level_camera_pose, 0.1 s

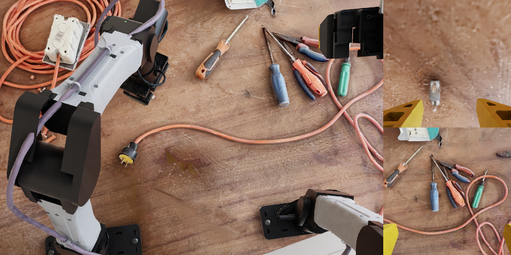R 261 501 264, -5 88 46, 99 1 10, 94. L -97 778 278, 1 100 2, 43 -2 90, 45. Camera 814, 0 97 22, 100 0 0
R565625316495588546599501510094 L476695320501600502543498590045

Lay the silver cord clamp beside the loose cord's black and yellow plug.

L475699317499600498545502589045
